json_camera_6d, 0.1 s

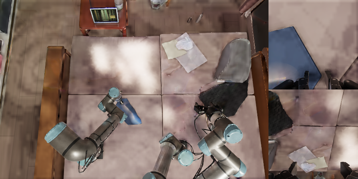R 430 87 950, -1 -37 93, -100 3 0, 88. L -134 91 1383, 3 23 97, -58 -79 21, 36. Camera 1387, 1 -16 -99
{"right": {"position": [0.430, 0.087, 0.950], "rotation": [0.027, 0.930, 0.366, -1.000, 0.029, -0.002], "gripper": 0.088}, "left": {"position": [-0.134, 0.091, 1.383], "rotation": [-0.815, 0.570, -0.108, -0.579, -0.788, 0.209], "gripper": 0.036}}

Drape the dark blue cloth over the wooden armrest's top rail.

{"right": {"position": [0.430, 0.087, 0.950], "rotation": [0.027, 0.930, 0.366, -1.000, 0.029, -0.002], "gripper": 0.088}, "left": {"position": [-0.132, 0.094, 1.380], "rotation": [-0.814, 0.571, -0.108, -0.580, -0.787, 0.209], "gripper": 0.000}}
